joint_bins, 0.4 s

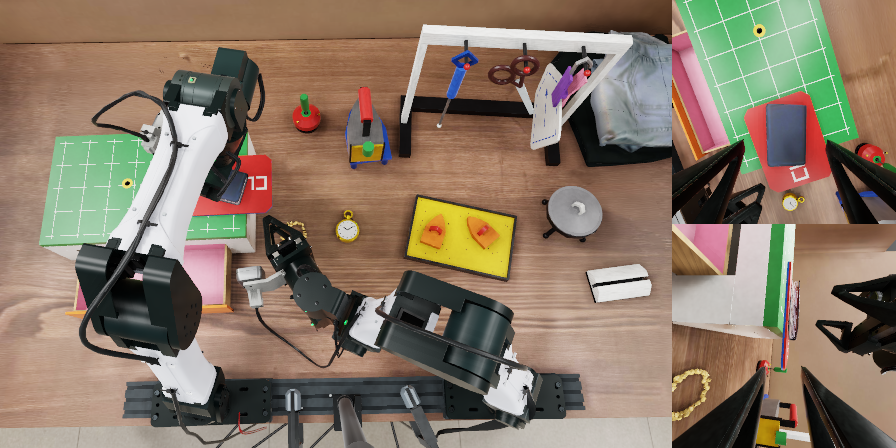R joints 65 120 42 70 32 -86, 287 143 115, 84 52 -11, 10 6 99, 35. L joints -12 108 99 -79 -21 -83, 367 239 182, 10 35 -93, 95 -30 -1, 83. Camera 25 35 903, 32 0 -95, -2 -100 0

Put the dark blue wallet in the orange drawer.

128 128 128 128 128 128 93 128 127 114 144 129 127 225
